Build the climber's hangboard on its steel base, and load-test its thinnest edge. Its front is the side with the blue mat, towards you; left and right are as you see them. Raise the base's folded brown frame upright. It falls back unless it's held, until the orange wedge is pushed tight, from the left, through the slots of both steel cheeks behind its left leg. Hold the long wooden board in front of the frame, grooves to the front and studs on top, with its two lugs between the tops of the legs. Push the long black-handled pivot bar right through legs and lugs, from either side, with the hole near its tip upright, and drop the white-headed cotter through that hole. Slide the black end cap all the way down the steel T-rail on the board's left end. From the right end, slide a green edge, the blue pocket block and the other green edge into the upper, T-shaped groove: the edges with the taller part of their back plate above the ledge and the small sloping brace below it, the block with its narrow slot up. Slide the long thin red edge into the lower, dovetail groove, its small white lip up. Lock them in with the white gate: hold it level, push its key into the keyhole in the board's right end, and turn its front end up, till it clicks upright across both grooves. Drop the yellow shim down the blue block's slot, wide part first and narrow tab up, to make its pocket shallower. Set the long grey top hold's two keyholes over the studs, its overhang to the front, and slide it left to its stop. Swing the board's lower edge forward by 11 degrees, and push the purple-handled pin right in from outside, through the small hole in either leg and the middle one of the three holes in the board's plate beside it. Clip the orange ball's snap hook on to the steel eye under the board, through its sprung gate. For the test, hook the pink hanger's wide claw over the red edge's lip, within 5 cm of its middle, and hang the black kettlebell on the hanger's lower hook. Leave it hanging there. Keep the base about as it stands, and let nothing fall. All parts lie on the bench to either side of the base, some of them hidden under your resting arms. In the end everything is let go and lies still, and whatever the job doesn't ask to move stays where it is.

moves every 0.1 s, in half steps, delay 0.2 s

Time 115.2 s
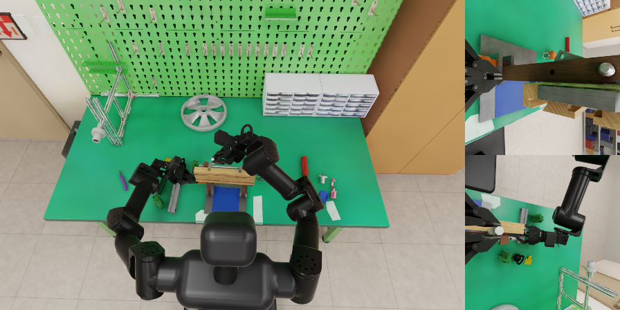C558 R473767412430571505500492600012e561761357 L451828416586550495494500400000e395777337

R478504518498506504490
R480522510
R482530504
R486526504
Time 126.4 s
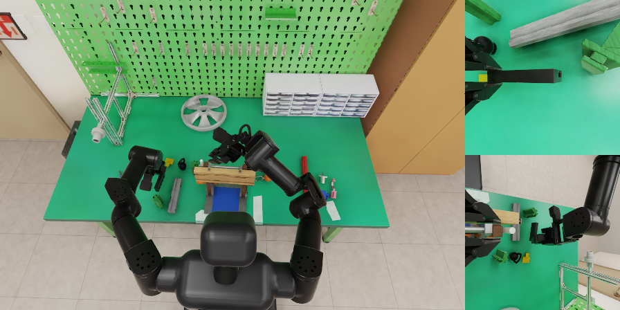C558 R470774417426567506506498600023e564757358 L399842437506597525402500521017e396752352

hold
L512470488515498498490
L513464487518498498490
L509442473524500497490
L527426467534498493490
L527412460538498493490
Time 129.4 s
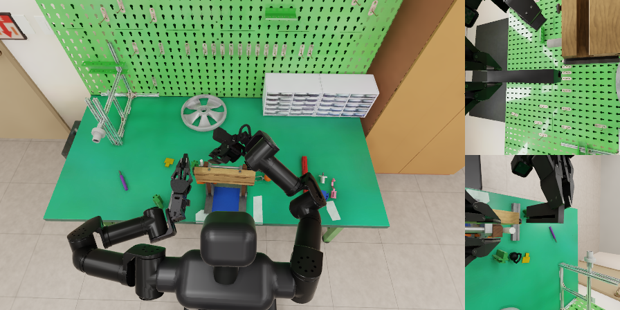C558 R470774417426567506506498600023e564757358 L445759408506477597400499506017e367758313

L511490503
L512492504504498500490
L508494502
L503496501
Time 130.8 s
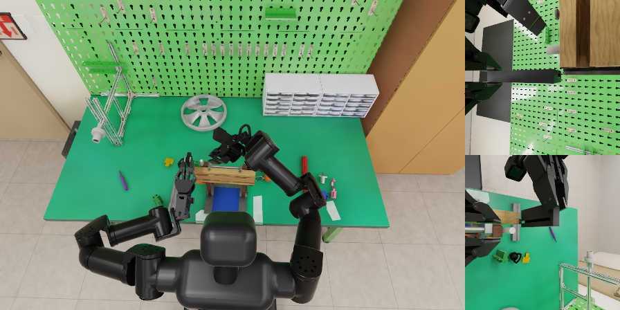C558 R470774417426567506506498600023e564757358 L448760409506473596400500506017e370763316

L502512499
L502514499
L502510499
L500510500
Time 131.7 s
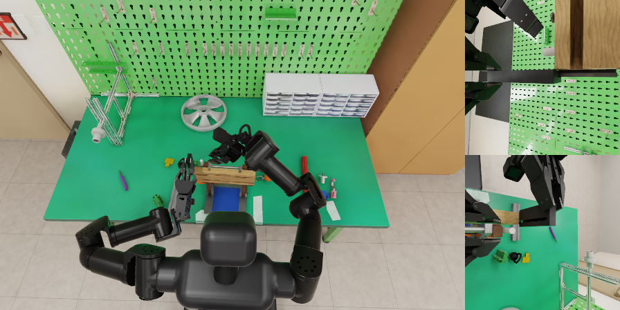C558 R470774417426567506506498600023e564757358 L448762409506473596400500506017e371764316

hold
hold
L500520500500500500507
L500542500
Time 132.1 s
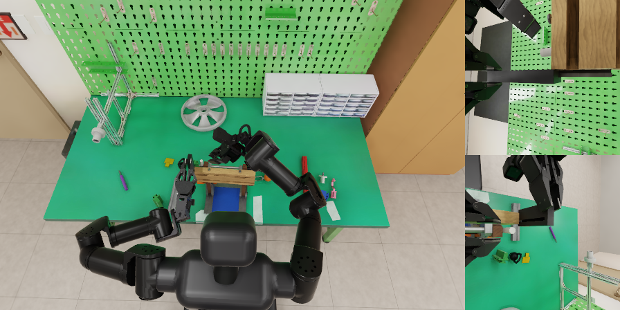C558 R470774417426567506506498600023e564757358 L448762409506473596400500507017e371764316

L501556502
L500552500
L500534500
L500528500
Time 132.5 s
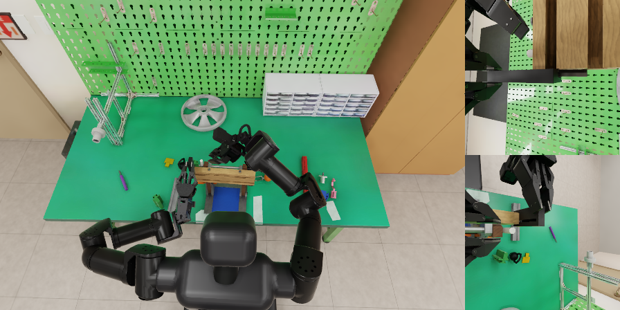C558 R470774417426567506506498600023e564757358 L448770409506473596400500506017e372767315

L500524500
L500526500
L500522500
L500516500
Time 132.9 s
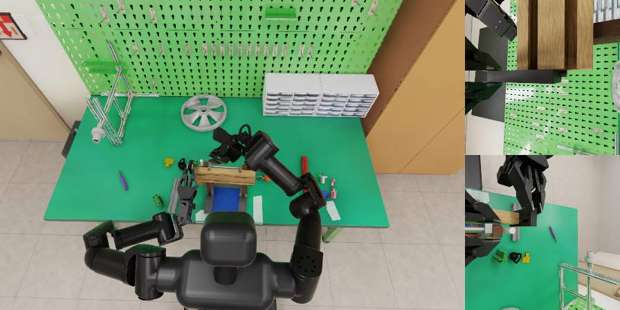C558 R470774417426567506506498600023e564757358 L448776409506473596400500507017e374770315

L500514500
L500514500
L500516500
L500514500
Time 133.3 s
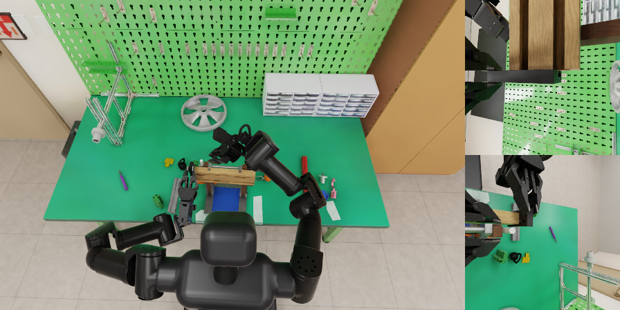C558 R470774417426567506506498600023e564757358 L448779409506473596400500507017e375771315

L500508500
hold
hold
hold
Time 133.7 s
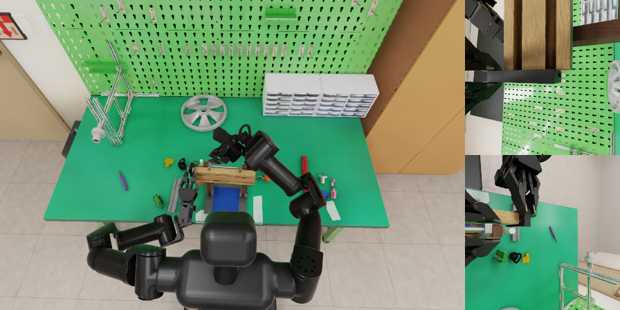C558 R470774417426567506506498600023e564757358 L448781409506473596400500507017e375772315

L500500500500500500514
L500500500500500500512
L500500500500500500509
hold
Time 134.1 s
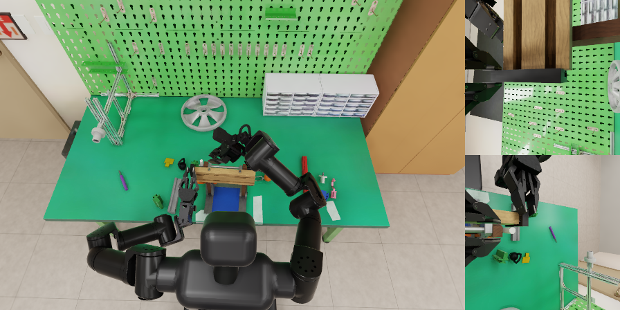C558 R470774417426567506506498600023e564757358 L448781409506473596400500506023e375773315

hold
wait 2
L498504482
L497508469
L498512466
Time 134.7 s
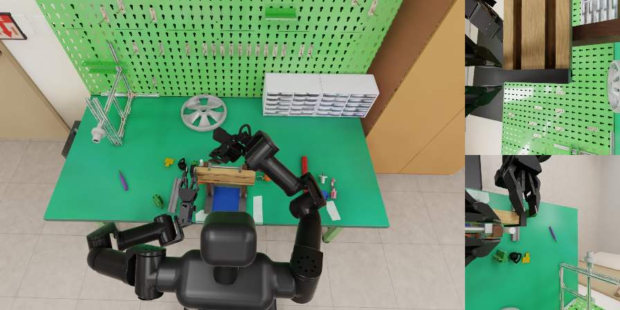C558 R470774417426567506506498600023e564757358 L448781409506473596400500506028e375773315

L499508479
L499506484
L497504483
L497506483
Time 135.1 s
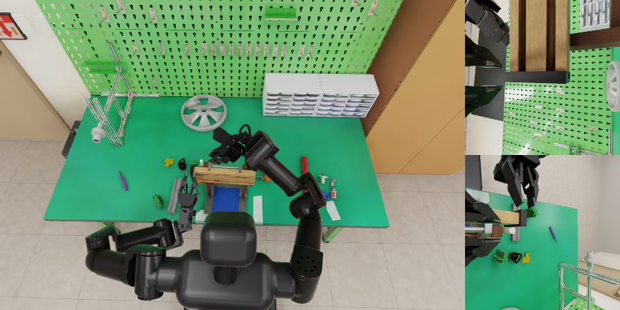C558 R470774417426567506506498600023e564757358 L448782404506473596400500507028e374772313

L497504483
L499504484
L498504485
L498504485
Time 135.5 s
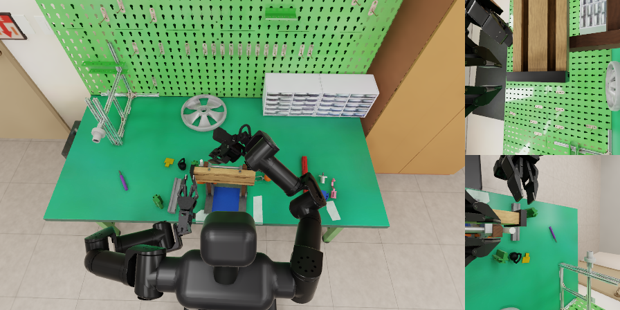C558 R470774417426567506506498600023e564757358 L448783400506473596400500506028e374772312

L498502492
L500502496
hold
hold
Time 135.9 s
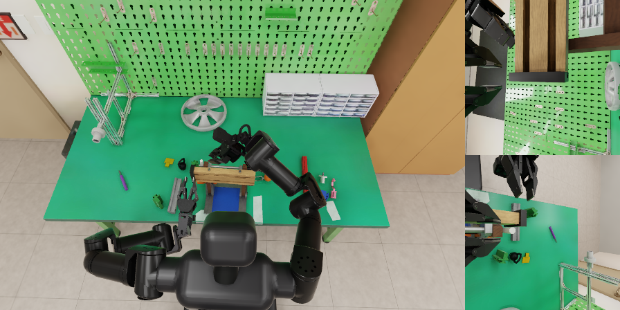C558 R470774417426567506506498600023e564757358 L448784398506474596400500507028e373772311

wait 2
L482516497488492496500
L468532494475484490500
L464538491469482488500
L466538490469484488500
L464536491469484488500
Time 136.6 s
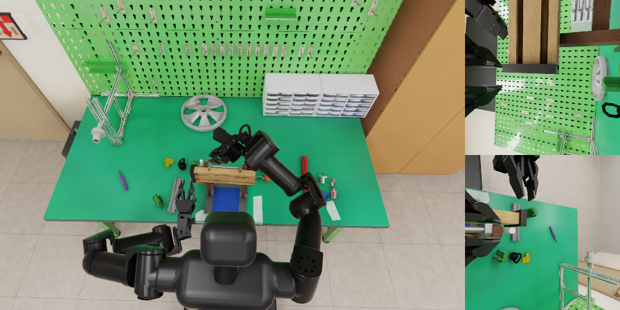C558 R470774417426567506506498600023e564757358 L443788398498485599400505499028e372771310

L464536491469482488500
L464534491469482488505
L465534493471484487505
L464532494472484489505
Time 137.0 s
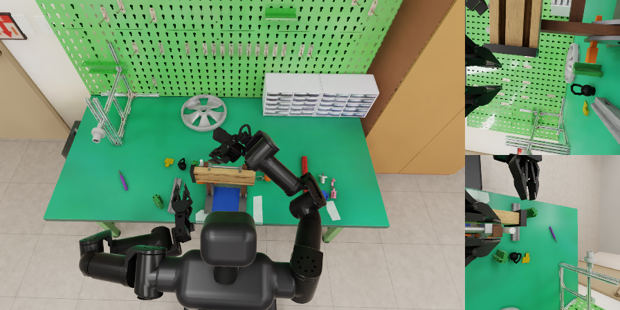C558 R470774417426567506506498600023e564757358 L435798395483513598403512482029e370768308

L463534493470482490500
L463532493470482490500
L464530494472482489500
L465530496472482489500
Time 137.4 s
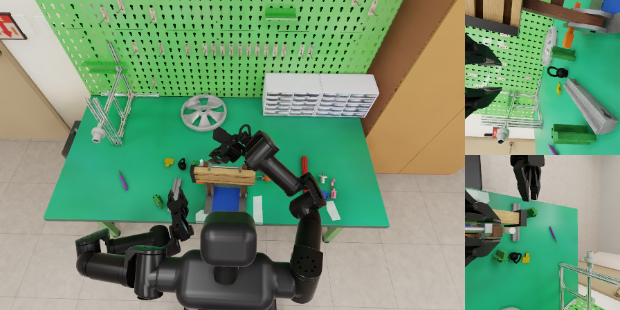C558 R470774417426567506506498600023e564757358 L428806393474533591406514468034e369766308

L465530496471482487500
L463528497472482489500
L461528498472482489500
L461530498472482489506
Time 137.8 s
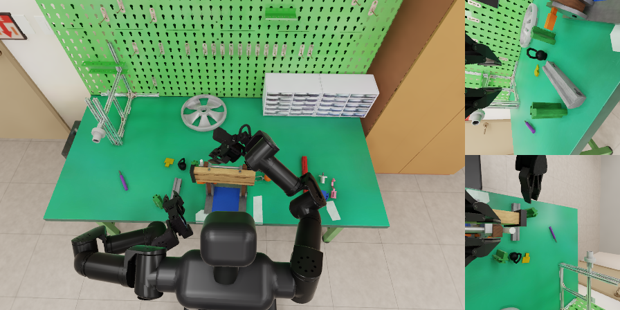C558 R470774417426567506506498600023e564757358 L420815391466558574414513451034e368763309

L461528498473482491506
L478514502487490494500
L479510504490492495500
L477520497481490493500
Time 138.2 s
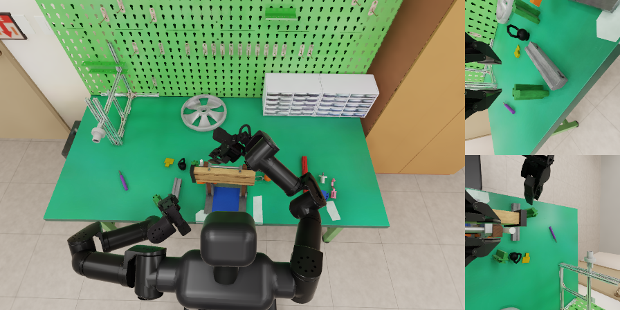C558 R470774417426567506506498600023e564757358 L414821389463572559420508440039e367760309

L472516501482488494500
L484506505492494495500
L488506503493494497500
L487510501491494496500e502506499
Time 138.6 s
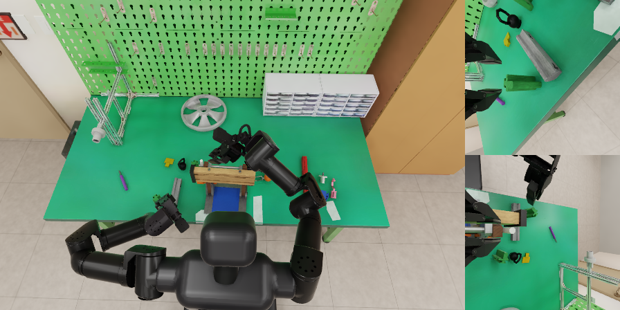C558 R470774417426567506506498600023e564757358 L410825388463580548425505435039e366759310

L488508503492494498500
L491510501493494497500
L492512498491496496500
L490510499491496496500
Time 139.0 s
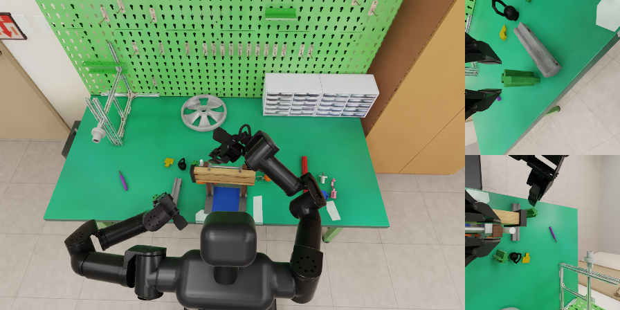C558 R470774417426567506506498600023e564757358 L407827388463583542427502431039e366759310

L490506504495496496500
L496500505
L498498504
hold
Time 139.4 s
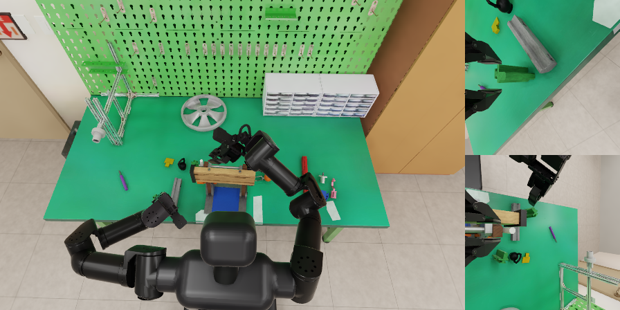C558 R470774417426567506506498600023e564757358 L406829387464586536429500429039e366759310

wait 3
L488522515499500498500
L478544525498502497500
L477548524
L483542518
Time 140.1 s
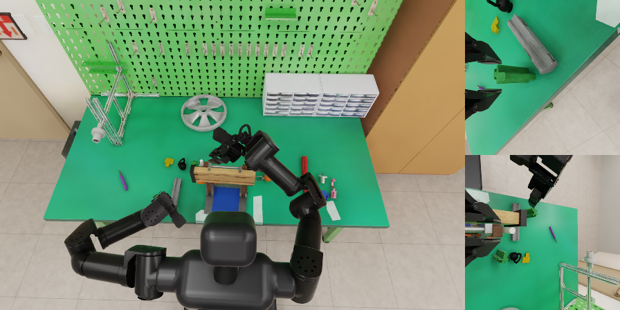C558 R470774417426567506506498600023e564757358 L404831390465587536429501430039e367759310

L490536513
L490534511
L496522505497502499468
L500510500497502499468
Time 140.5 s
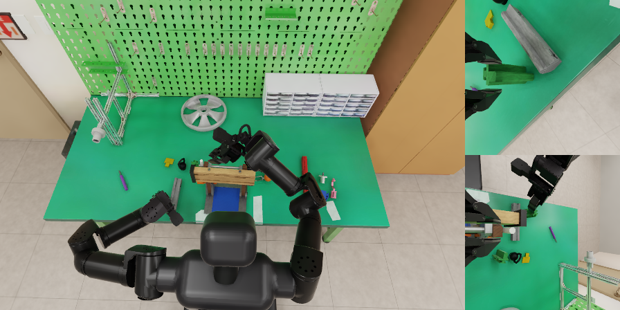C558 R470774417426567506506498600023e564757358 L400839394466587536429501430039e368761311

L503502501500500500478
L503500501500500500491
L502502499500500500491
L502502499500500500491
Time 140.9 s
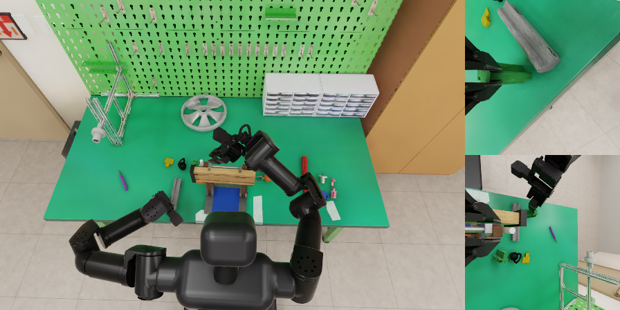C558 R470774417426567506506498600023e564757358 L400841394466587535429500430018e368761311

L502482499
L502462499
L502436499
L505424497
L504448500
L502480503
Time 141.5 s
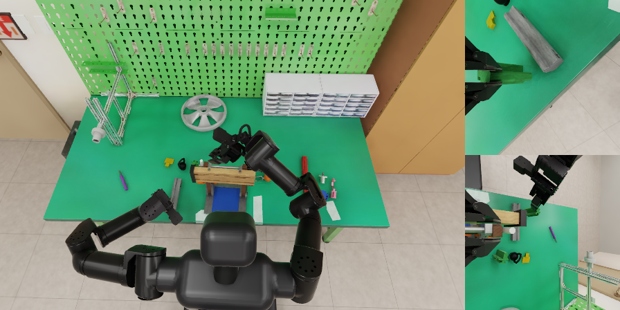C558 R470774417426567506506498600023e564757358 L401833393466588534429500430018e367759311

hold
hold
R515502505506494494500 L529492498504504491490
R530504510510486487500 L559484497507508481490
R537504515511484484500 L568480496510510478490
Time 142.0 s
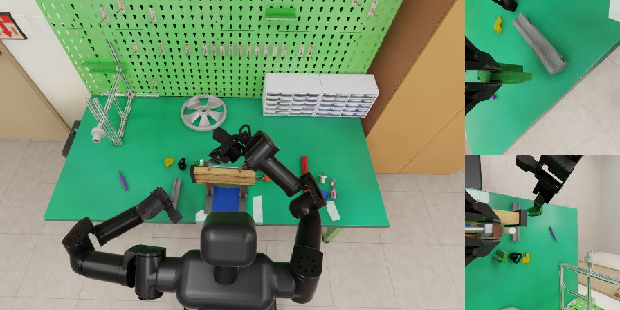C558 R470774417426567506505497600023e564756358 L402829393467587536428502430018e366756310

R537502515512484481500 L567482494510510478490
R538504516512484481500 L569482493509510476490
R535502516513486483500 L566482492508510479490
R535504516511486484500 L564480493508510479490
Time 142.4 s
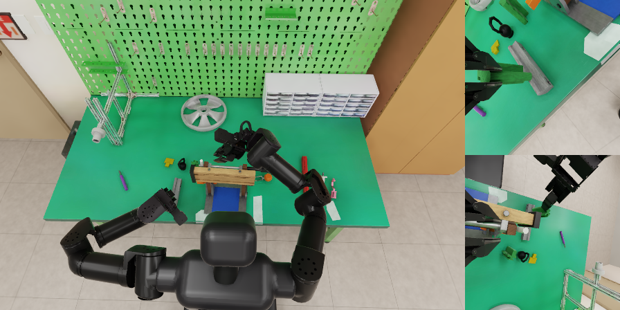C558 R476775419434575503492490599023e568751358 L416825392484589543425518436018e365756309

R537504515513484483500 L569482493509510476490
R537504515513486483500 L565482495508510479490
R537504515510486482500 L566482492508510479490
R537504515510484482500 L572480495509510476490
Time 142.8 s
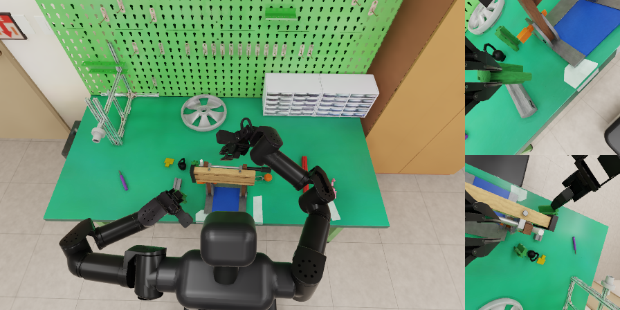C558 R483776422443582503480483596023e570746359 L429821391501587549425533443018e365755309

R535502516511484484500 L570482492510510478490
R535502516511484484500 L571482494510510478490
R537504515513484483500 L573482493509510476490
R536504513511486484500 L569484493507510477490
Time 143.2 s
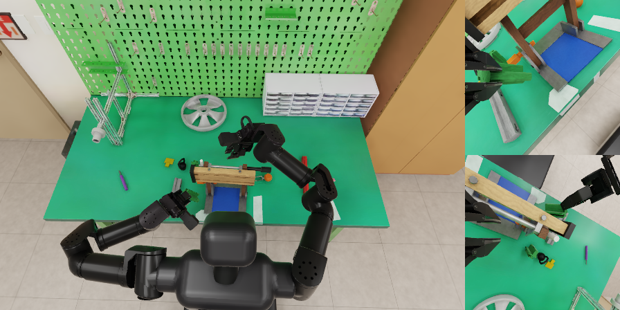C558 R491777424454589503464478591023e572742359 L445817390520581555428550452018e366757308

R536504513510486482500 L569482493507510477490
R537502515512484481500 L573480493509510476490
R534502514511484484500 L570482492510510478490
R537502515511484484500 L569484490508510479490
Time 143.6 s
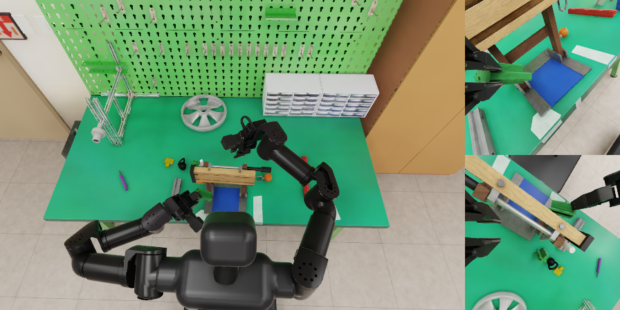C558 R497777427463593505453476585023e573739359 L457814390535574557434563459018e367761309

R538504516513484483500 L572482491507512477490
R537502515511486484500 L570482492507512477490e520540497
R536502513511486484500 L569484493507510477490e524544497
R537502515510484482500e508476498 L571482494509508476490
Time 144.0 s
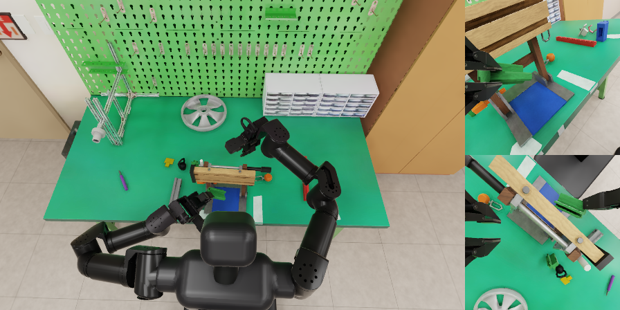C558 R504778429473596510440476576023e575737358 L471810388551564558442575468018e370766310

R536504513510484482500e508474498 L567484494509508476490
R538500516513486483500 L567484491507510477490
R538502516513484483500 L570484492507510477490
R534502514511484484500 L569482493508510479490
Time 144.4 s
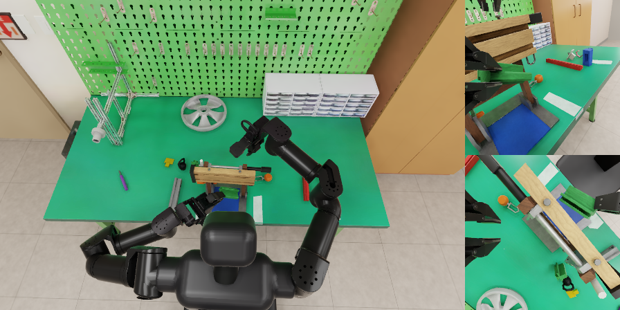C558 R511779432484598514429478567023e576733358 L485806387564550558454586477018e375775310

R534502514511486484500 L569484493508510479490
R535502516511484484500 L571480494509510476490
R534502514511484484500 L569482493509510476490
R534502514511484484500 L567482494510510478490
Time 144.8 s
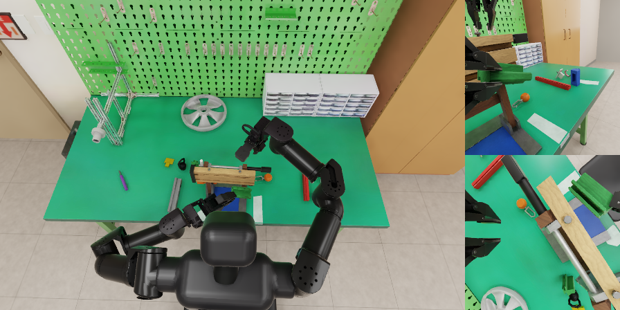C558 R518780434493598521419482556023e578731357 L499802386575536555467593485018e381782312

R534502514511484484500 L570482495510510478490
R534502514512486485500 L569482493508510479490
R537502515512484485500 L568482496507510477490
R536502513511484484500 L570480499509510476490
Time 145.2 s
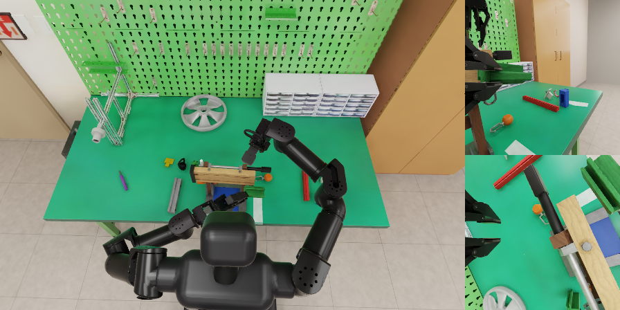C558 R525780437502596529411488545023e579730357 L513798385584519551482598493018e389788314

R533500512511486484500 L564482501508510479490
R519500507506492491500 L538490500504506488490
R506500501 L513494520
L501496532501502497490
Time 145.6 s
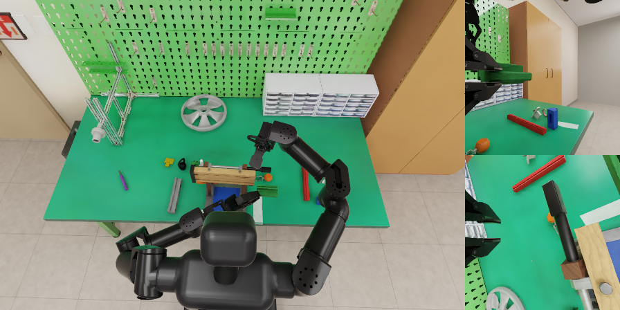C558 R531781440508593536406495535023e581729356 L525795384589504546496600499018e398793317

L499492536
L498494532503500498490e512502509
L501492525e511504507
L499496522
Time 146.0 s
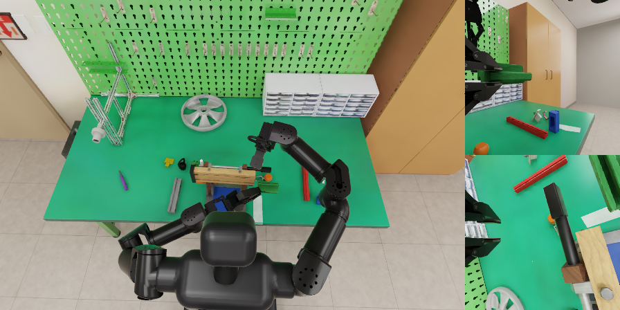C558 R532781440508593537406495534023e582729355 L526795390589502545498600500018e400793320

L501496516
L501494516501500497490
L501494516
L499496517
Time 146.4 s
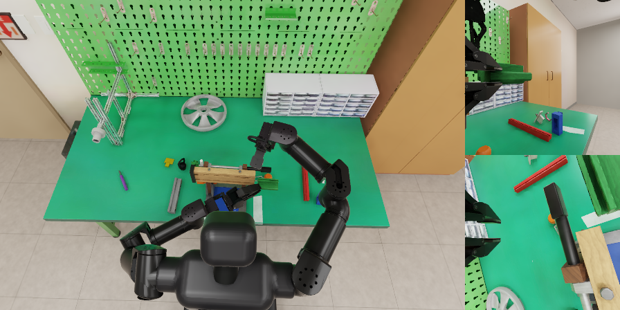C558 R532781440508593537406495534023e582729355 L526794393589502545498600500018e401793322

L499494510
L500494504
L503496501
L502496499
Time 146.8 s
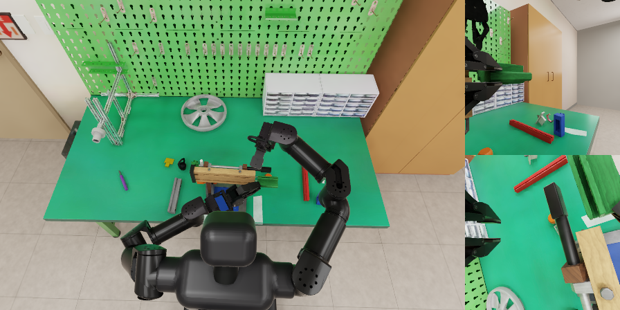C558 R532781440508593537406495534023e582729355 L525794396589501545499600500018e402793323

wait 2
L494498501502502496490
L487500501
L482506504502502499490
L483504503
L486504504
